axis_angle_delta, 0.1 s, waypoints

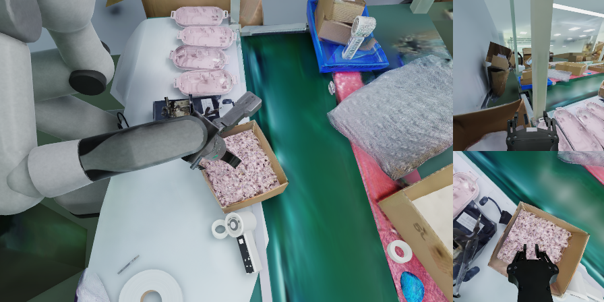R 401 -352 66, 31 28 -91, 68 -73 1, 24. L 366 320 166, 93 -28 -24, -29 -96 0, 69. Camera 366 -714 790, 3 46 -89, 100 -7 -1

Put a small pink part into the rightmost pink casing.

right position: 0.0 0.1 -0.9; rotation: 0.14 -0.09 -0.99 1.2; gripper: 2.2
